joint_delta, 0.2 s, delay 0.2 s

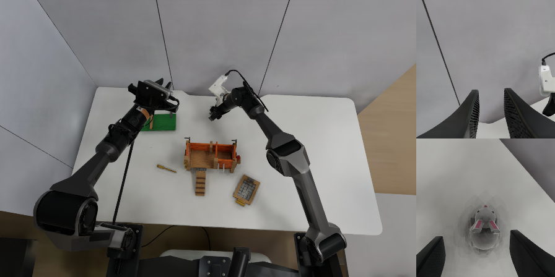R joints 26 151 -137 12 55 -30, 523 14 62, 27 37 -89, 79 -61 -1, 56. L joints -8 86 -52 36 -22 -25, 456 189 312, 90 -36 -23, -39 -92 -9, 23. Camera -32 36 968, 42 1 -91, 4 -100 1

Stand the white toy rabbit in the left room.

R490515478520492478501 L500500500500500500501
